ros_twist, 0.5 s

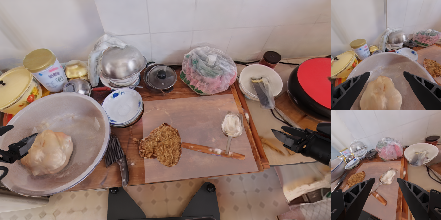R 306 -407 207, 75 41 -51, 27 -90 -33, 57. L 357 401 261, 76 -32 -56, -39 -92 -1, 82. Camera 95 -7 781, 50 -5 -87, -10 -100 0

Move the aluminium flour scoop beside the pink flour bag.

right_twist: {linear: {x: 0.055, y: 0.098, z: -0.053}, angular: {x: -0.01, y: 0.11, z: -0.42}}
right_gripper: {position: 0.048}
left_twist: {linear: {x: 0.000, y: 0.000, z: 0.000}, angular: {x: 0.00, y: 0.00, z: 0.00}}
left_gripper: {position: 0.082}
